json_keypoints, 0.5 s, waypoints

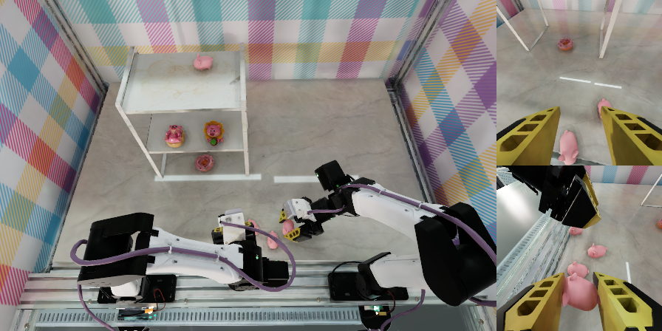R 141 -92 82, -23 81 -54, 97 26 -2, 38. L 138 50 92, 79 15 -59, 18 -98 0, 52. Camera -107 1 854, 50 1 -87, -1 -100 -1
{"right": {"points": [167.7, -189.9, 146.5, 112.7, -99.7, 82.7, 168.5, -84.8, 81.8]}, "left": {"points": [43.4, 32.2, 163.4, 145.0, 14.3, 92.4, 131.8, 85.5, 92.4]}}

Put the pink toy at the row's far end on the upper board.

{"right": {"points": [181.8, -180.5, 218.3, 156.3, -82.2, 148.6, 211.2, -86.7, 144.0]}, "left": {"points": [19.4, -13.3, 193.0, 104.0, -29.9, 102.1, 89.6, 40.7, 104.3]}}
